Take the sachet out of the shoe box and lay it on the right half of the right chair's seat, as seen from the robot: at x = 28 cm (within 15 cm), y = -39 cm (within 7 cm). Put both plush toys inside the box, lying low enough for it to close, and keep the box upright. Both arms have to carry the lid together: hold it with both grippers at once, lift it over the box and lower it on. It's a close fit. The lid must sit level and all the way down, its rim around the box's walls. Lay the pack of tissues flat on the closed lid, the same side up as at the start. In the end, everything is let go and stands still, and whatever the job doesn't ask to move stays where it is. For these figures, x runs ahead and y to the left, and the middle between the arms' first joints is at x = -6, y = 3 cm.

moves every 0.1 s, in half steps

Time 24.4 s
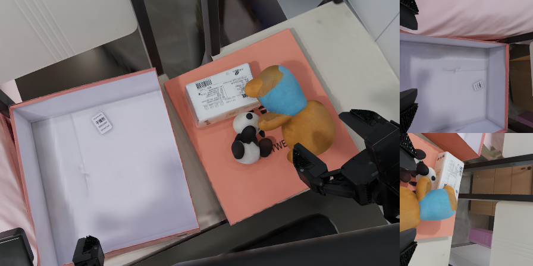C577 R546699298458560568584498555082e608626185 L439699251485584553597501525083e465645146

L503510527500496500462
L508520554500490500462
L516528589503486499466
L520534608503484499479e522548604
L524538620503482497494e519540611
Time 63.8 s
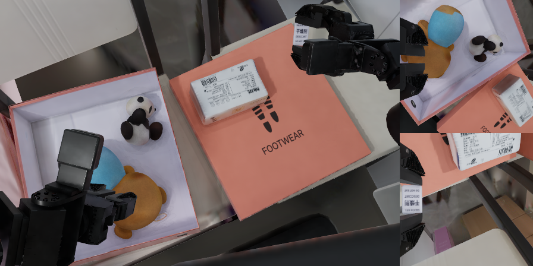C577 R546716347457576550500445584043e603652234 L462705270520593531595489471011e409633190

R583556482492468457490e503498514
R590558475488472457490e503498514
R588554470485476460490e502498513
R586546470485480465490e502500511
R579538469486484469490e501498509
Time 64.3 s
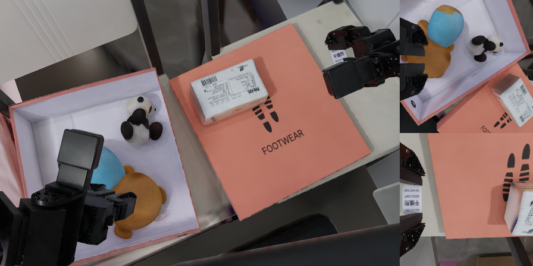C577 R566729339476591533465460585043e603652237 L462705270520593531595489471011e409633190

R567530473486488476490e501500509
R549520482489490483490e501500509
R529510491493494489490e500500506
R511502498e501500503
hold
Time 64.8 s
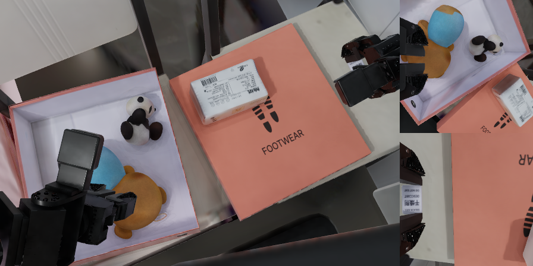C577 R577734334488596524455473585043e603652239 L462705270520593531595489471011e409633191

hold
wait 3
R488516515489500496490 L510506519502516505500
R479534529476500491490 L519512537505532510500
R476536538475498493490 L526514556507544515500
R480536531477498494490 L528518563508550518500
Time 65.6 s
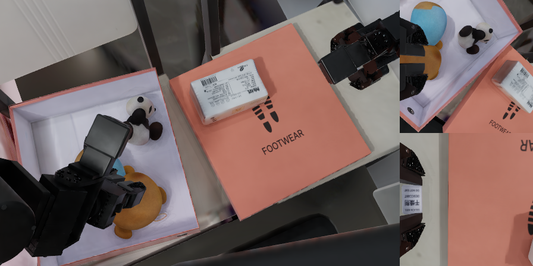C577 R574740339493599509453489587043e598652252 L467708278520594529586497449011e412633203

R488534517485500495490 L531518567510552519500e497462601
R492530510 L527518565510554521500e495448600
R495532502 L525518565510554521500
R496532499 L525518567511554521500
R494518498499500502524 L523520564510552521500
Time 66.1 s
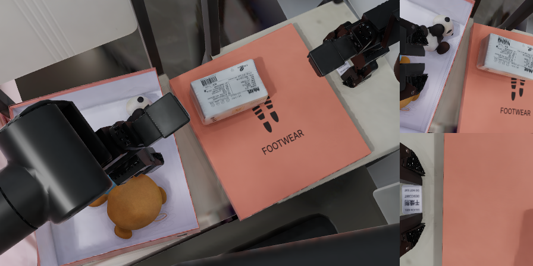C577 R573748342495600505453493588044e593651261 L475713294519594527551514415011e414623226

R497506497500500500524 L524520562510552519500
R496502501500500500519 L519516552507542515500
R496502499500500500509 L512514538506532513500
R496502499 L505506521504516508500
L498502506
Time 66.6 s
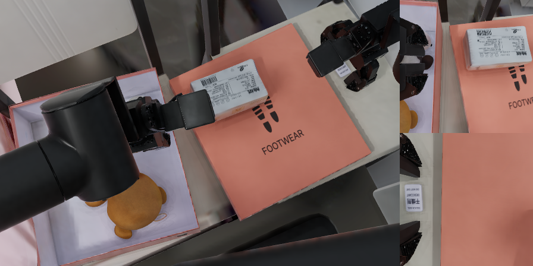C577 R573748342495600505453493588066e593651261 L480716304517595526524522406011e419617239

hold
hold
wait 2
R502478488499500502517 L500526500
R506454479499500502517 L501552503
R516462450502502501513 L510550497
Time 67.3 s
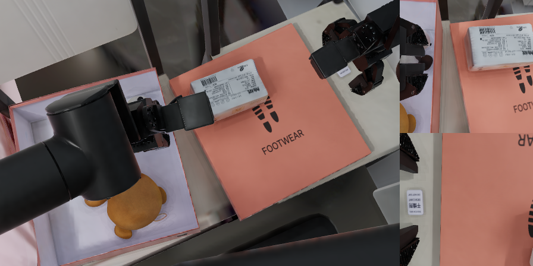C577 R573743338494600505453493588078e595652255 L479722305516595527524522406011e421619239

R524478423503504503506 L518534498
R526494401 L524514504
R527494401499504502500 L526506503
R520496422 L518500502
R518500440 L513500500
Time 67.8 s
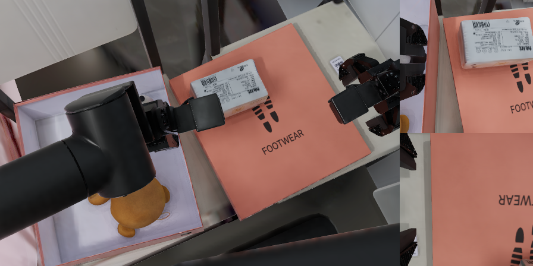C577 R578741317492600505455492589083e603652235 L483725305516595527524522406011e424621240

R508498471 L501472498
R504498489e517492494 L497444497
Re516492502 L515438478502496501500
L537450456501492503500
L571476422497490503500
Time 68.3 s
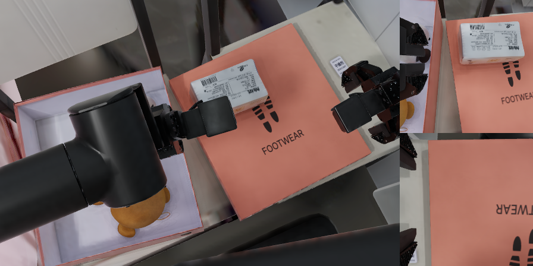C577 R578741314492600505456492589082e605651232 L485715301513595527527523407011e422619240

L586492410496486505500
L597502397495486502500
L597502397495486502500
L575528417493490502500
L554550434494488504500e558536493
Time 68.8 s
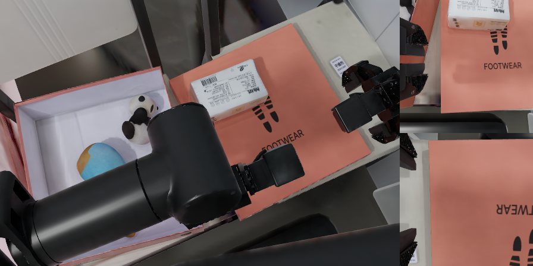C577 R579741314492600505455492589082e605651232 L503715281504596528537525410011e439635239

L532580452494494500500
L507592481
L491576497
Re509494503 L490558498
Re509494503 L498528499e505494510
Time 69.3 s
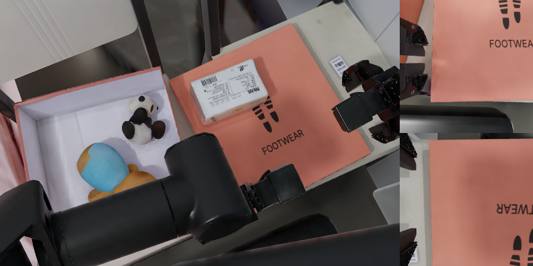C577 R579741315492600505455492589082e606650232 L507735275504597525539522411011e443638238

L498508499e503492510
hold
hold
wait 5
R500516500499502502500 L497514497499502504500
R501532498499504504500 L492530493497502508500
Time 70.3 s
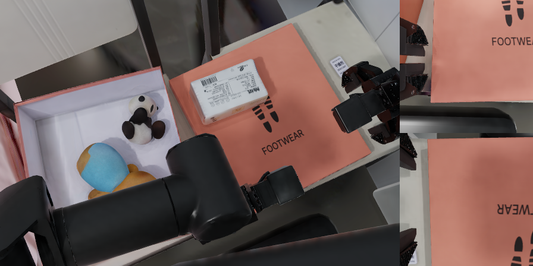C577 R579743314491599505456491590082e606650233 L507737274502597525538522410011e444637239

R499540497 L493538495
R496542499 L499542496
R492534497 L503534499
R493524495 L505524498
R489514496 L508512501
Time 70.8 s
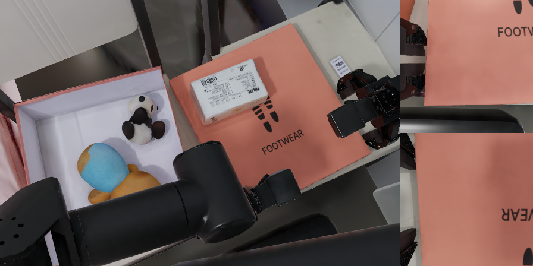C577 R578751314491599505457492590082e604651234 L507745274501597524538522410011e448638239

R487506495 L512506502
R484502496499498502500 L515500505501500496500
R482502496 L519496505
R479502492499496504500 L523492506502500494500
R474502490498496506500 L529490508503502492500
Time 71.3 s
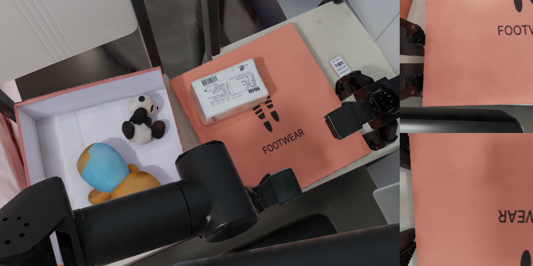C577 R578751313491599505457492590082e604652234 L507745275500597524538522410011e449638239

R470502489498496506500 L533488510503502492500e505508491
R469504486498494506500 L538486512505502491500e505510491
R469504486498494506500e504498501 L538486512505500491500
R469502486498494506500e504498501 L536486511503500491500
R469502486497496508500 L536486511503500491500
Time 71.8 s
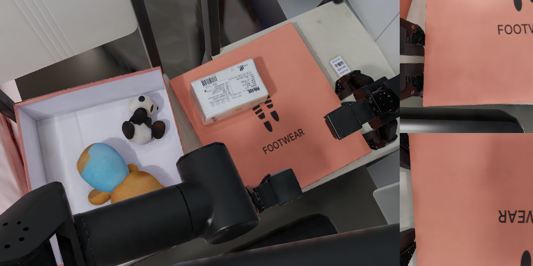C577 R578751314491599505457492590083e605651235 L507745275500597524537522410011e449640238

R469502485497496508500 L535486510503500491500
R469502485497496508500 L536486511503500491500
R469502486498496506500 L536486511505500491500
R469502486498496506500 L536486511505502491500
R469502486498496506500 L536486511503502491500
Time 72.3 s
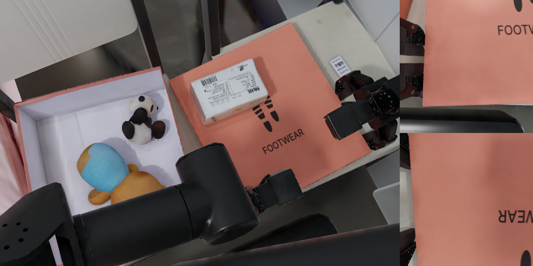C577 R578751314491599505457491590083e605651235 L507745275500597525538523410011e449640237

R469502486498496506500 L536486511503502491500
R469502486497496508500 L536486511503500491500
R466504483497494508500 L540484513503500491500
R462504482497494508500 L546482515506502489500
R458502480497494509500 L550480516506502489500
R456500480495492509500 L553476517507502488500
R456490480497492509500 L553466517509502488500
R456480480500494511500 L551458517510502491500
R458470480502494511500 L549448518510500491500
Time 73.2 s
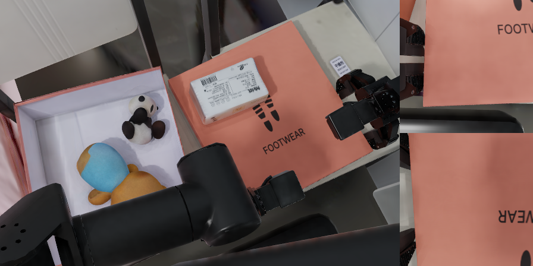C577 R578749314491599506456490589083e606651234 L507744274500597526537524410010e448640237

R458464480500494511500 L548440520510500489500
R456466482500494511500 L546442519510500489500
R457470482502494511500 L544446520510500491500
R459484479498494510500 L546460519508500490500
R459496479497494509500 L546474519509500488500
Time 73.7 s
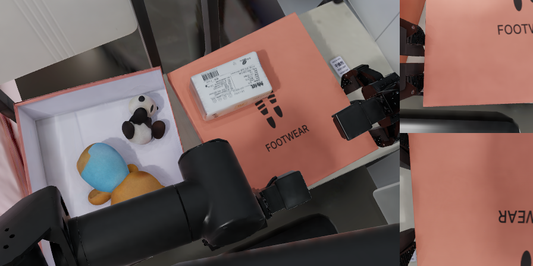C577 R578742314489599510456487589083e608649230 L507736274498596528537527411010e447640236

R458502480497494509500 L544478518509500488500
R458502480497494509500 L544478518506500489500
R458502480497494509500 L544478520506500489500
R458502480497494509500 L544478520506502489500
R458502480497494509500 L544478520506502489500
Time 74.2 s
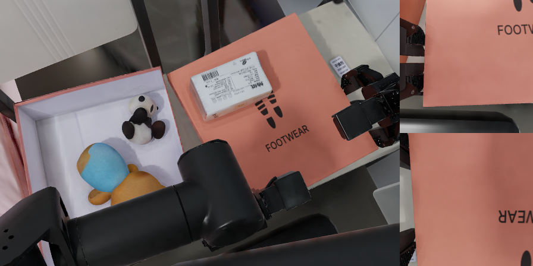C577 R578742314489599510456487589083e608649230 L507736274499596528537527411010e447640236

R458502480497494509500 L544478520506502489500
R458502480497494509500 L546478519508500490500
R458502480497494509500 L546478521508500490500
R458502480497494509500 L546478519506502489500
R458502480497494509500 L546478519507502488500
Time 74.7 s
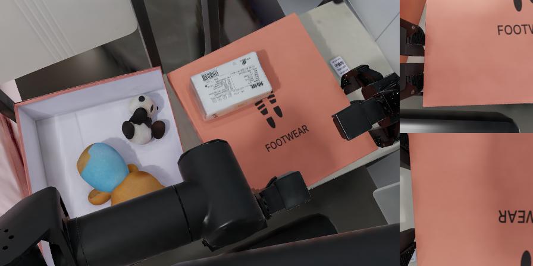C577 R578742314489599510456487589083e608649230 L507736274498596528537527411010e447640236

R458502480497494509500 L546478519507502488500
R458502480497494509500 L546478519506500489500
R458502480497494509500 L546478519506500489500
R458502480497494509500 L546478519506500489500
R458502480497494509500 L546478519506502489500
R458502480497494509500 L546478519506502489500
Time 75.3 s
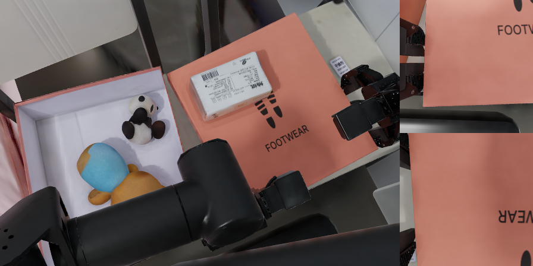C577 R578742314489599510456487589083e608649230 L507736274498596528538527411010e447640236

R456478480498498512500 L538452524513508481500
R453452478498502512500 L530426528518514473500
R444430479501504515500 L516402531516514478500
R441418481502504518500 L511388529513514488500
R424424470501506515500 L492394521510514489500
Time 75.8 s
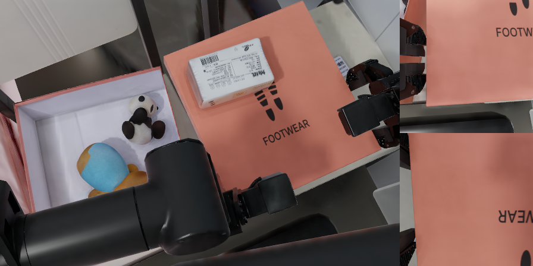C577 R575730312486598511462485591083e608648223 L503722276507594533531529410010e434633237

R403430462502506513500 L470406512510514489500
R378454449500502513500e477504468 L448438492505512491500e415420494
R368474441498500510500e480504478 L441462481503510492500e417422482
R361486432497498509500 L436478470499510496500
R361488432495500509500 L434482470501510496500
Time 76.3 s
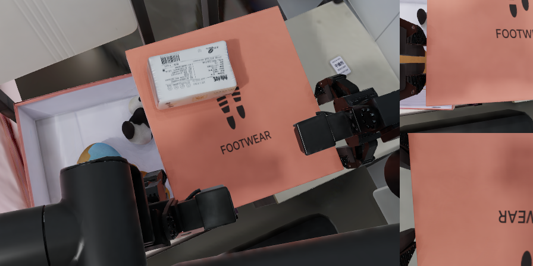C577 R556721302486598513471483594083e601650215 L482712273509594533524530408010e413615232

R361488432495500509500e459514489 L436482472502510494500
R359486436497500509500e466512500 L436482472501512492500
R364486435497498509500 L438484467499512491500
R363486433494498511500 L436484466500512494500e449442413
R370488436495500509500 L444486467500512494500e460452411
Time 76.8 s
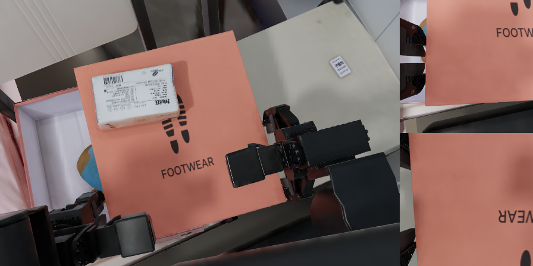C577 R529719287487598512477485596083e588653211 L453711263509595530518528406010e396597212

R377490440495500507500e448514509 L452486468501512492500
R389492449495498507500e465514526 L464488470501508492500
R395490460499494508500 L475490470500506494500
R402490460497494508500 L479492471500506494500
R404490461497494508500e459512525 L481494472500506494500
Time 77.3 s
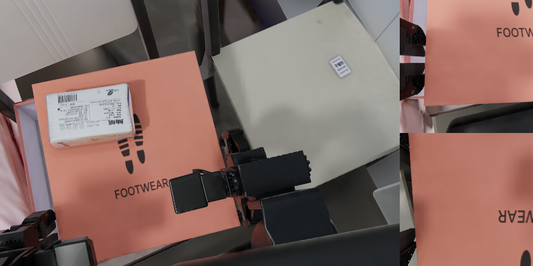C577 R510720278487599511480487597083e577656213 L433711256507595529516527405010e391590194

R412488466498494506500e472512537 L490494475502506494500
R425488473501492504500 L502492477501506492500e502502441
R446490480500494506500 L524492487502506490500e503506463
R462488486500494506500e491502512 L537492497502506490500
R471488492498496506500e496502511 L546492502502508490500
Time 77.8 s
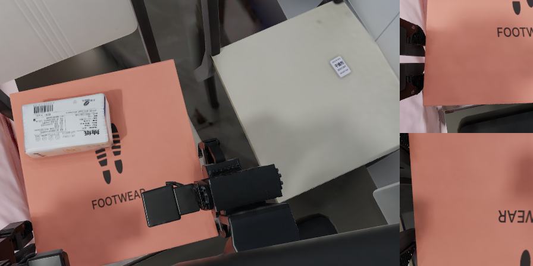C577 R503720275487598511479486597083e574657218 L426711252505596529517528405010e392590184

R471490492498494506500 L549492501502508490500
R472490490498494506500 L549492501502508490500
R473490488498496506500 L549492501502508490500
R472490490498496506500 L549492501502508490500
R472490490498494506500 L549492501502508490500
R472488490498494506500 L549492501502508490500
R472488490498494506500 L549492501502508490500
R469496491499494508500 L548496498501506492500
R467504492500492511500 L546500496503504492500
R469508493501490509500e514506533 L550502493503504492500
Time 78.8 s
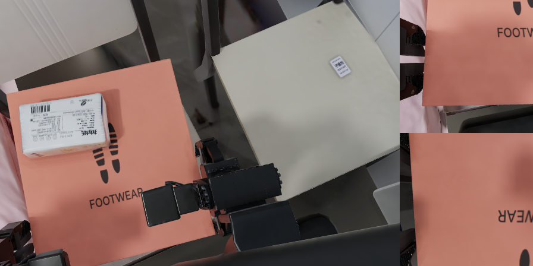C577 R501721275484598512478485596083e575657219 L425712252503595530518529406010e391590185

R470508493500492506500e514508543 L552502498501506492500
R465504502502492507500 L548500509503508492500
R464500500501492509500 L545500510503508492500
R463494497499494508500 L542500509502508490500
R459490502498494506500e491506548 L539496514502508490500
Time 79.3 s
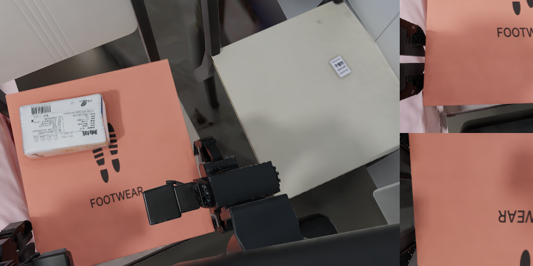C577 R500725277483598513477484596083e577658225 L424714252502595531518530406010e391591187

R459488502498494506500e494506557 L539494516502508490500
R460484505502492505500 L540492513502508490500
R458486498500494506500 L539494510500508489500
R461486496499494504500 L541498511502508488500
R463486495499496502500e484502539 L543500511503508486500
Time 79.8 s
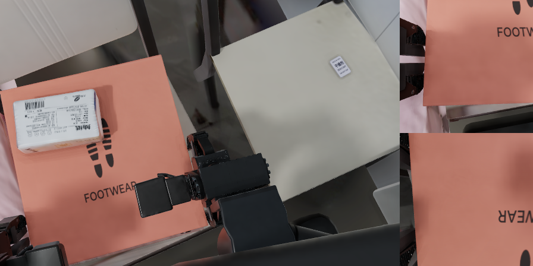C577 R498725279484598512477484596083e576659234 L421715255502595531518530406010e391591188

R469486493500496500500e484500545 L546506508503508486500
R470486495503494499500 L549510505502508488500
R472486494501494498500 L551510506500506487500
R471488492498494499500 L551510506498506487500
R471488492e483498528 L549504507500508489500
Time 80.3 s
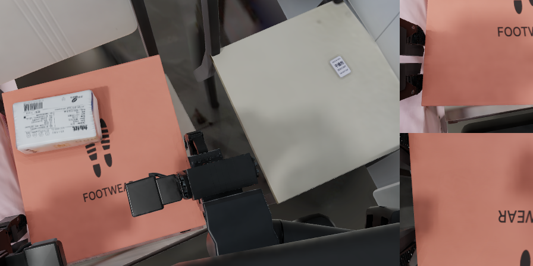C577 R497725280489599512476485596083e573659239 L421718255503595530520529406010e391592191

R472490490497496503500e486498531 L550498508500508489500
R472490494495494502500 L552496508496508488500
R473494492492494504500 L552498508496508488500
R475496493492494504500 L554500509496508488500
R475498493496494505500 L556502510498508487500
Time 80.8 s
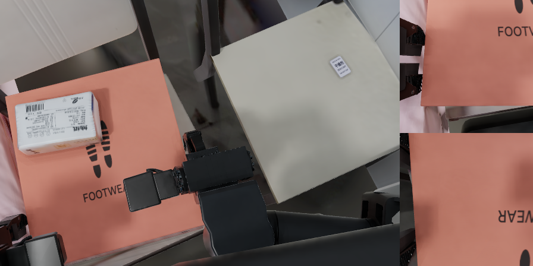C577 R497727279491599508476490597083e572659244 L420721255504597525520524405010e392592194

R472498494498496506500 L555502512502510488500
R474498490499496504500e491498514 L555500507502510488500
R472496490498494506500e492498516 L555500507502508488500
R472492494500494506500 L557500508502508488500
R473494492498494506500 L557500508502508488500
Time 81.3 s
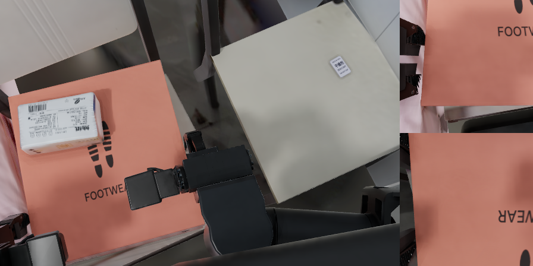C577 R497729279491599507476491597083e572658246 L420723256504597525520524405010e392593196

R472494490498494506500 L555500507500508487500
R471496492501494504500 L557500508502508488500
R471496492500494506500 L554500509502508488500
R471494487498494506500 L553500507502508488500
R470492489498496506500 L554498509502508488500
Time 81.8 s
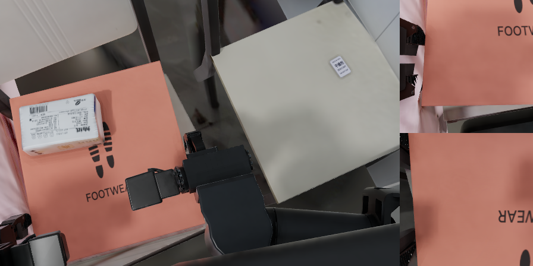C577 R497731280491599507476491597083e572658246 L421725255504597525520523405010e392594198

R469496486498496506500 L554500509502508488500
R471496487498494506500e491498507 L555500507502508488500
R471494487498494506500e492498510 L557496506502508488500
R500500500500500500500 L500500500500500500500
R500500500 L500500500
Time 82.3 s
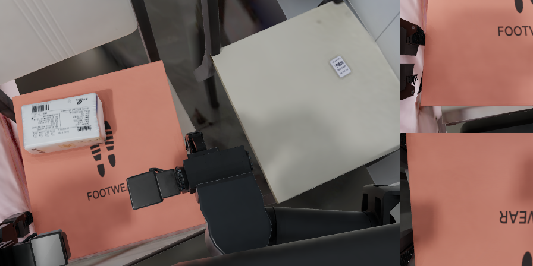C577 R498732280492599508477490597083e572658247 L421726256505597525520524405010e392595199

R501490498 L508488501
R498490499 L508488501
R496494501 L506494502
R495496502 L506498502
R495496502 L506498502
R497496501 L502498501
R499496502
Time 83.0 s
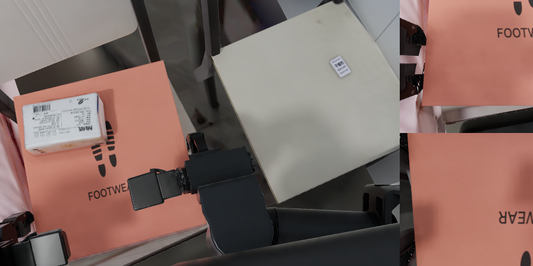C577 R498731280492599508477490597082e573658247 L421724256505597525520524405010e392594197

R501472503504500501500 L500478500
R503450503508500503500 L500458500
R524444511511500504500 L497444501503500499540
R543448516511500504500 L496440501502500501540
R548462515510502502500e551498476 L494434500502500501540
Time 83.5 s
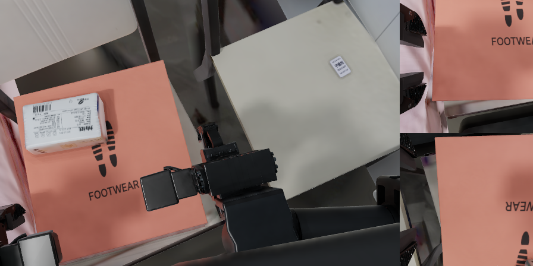C577 R504719283489598517477481596082e580657250 L422713256506597525519523405043e391589189

R543474509508500503500e547500460 L495428502502500501540
R530494500 L494440504502498501535
R514498503 L496454505502498501524
L495476502500498500512
Re498502487 L497492501e503508486
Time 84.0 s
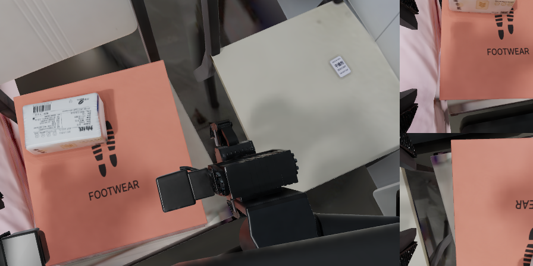C577 R508717283488598519477479595082e585657245 L421702256506596526519524405083e392587179

R504502501e498502489 Le502508490
hold
hold
hold
hold
hold
